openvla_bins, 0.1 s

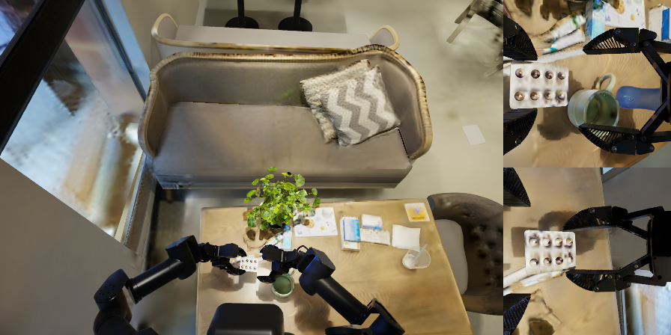R 34 417 1312, -62 32 71, 13 -86 49, 97. L -37 413 1324, 66 40 64, -6 87 -49, 58. Camera 1504, -2 -50 -87

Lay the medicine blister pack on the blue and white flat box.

128 128 128 128 128 128 236 133 126 125 129 130 128 115
